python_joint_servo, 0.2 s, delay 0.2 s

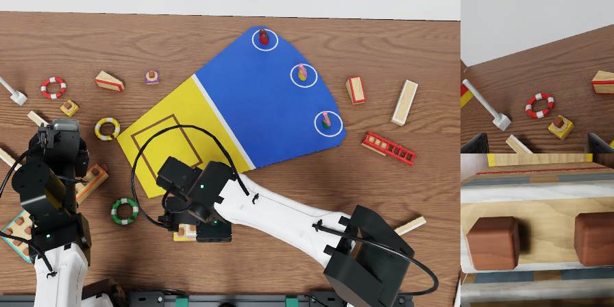R joints 60 108 80 -61 -1 -32, 177 50 76, 0 1 -100, 100 2 0, 63. L joints 19 56 19 23 5 26, 325 354 195, 94 25 -23, 14 -90 -40, 48. Camera 15 40 893, 36 -3 -93, 0 -100 3
right.servo_j([1.044, 1.887, 1.398, -1.071, -0.021, -0.561])
right.gripper.move(0.063)
left.servo_j([0.330, 0.981, 0.337, 0.410, 0.083, 0.448])
left.gripper.move(0.048)

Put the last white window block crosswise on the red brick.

right.servo_j([1.048, 1.967, 1.372, -1.070, -0.009, -0.558])
right.gripper.move(0.060)
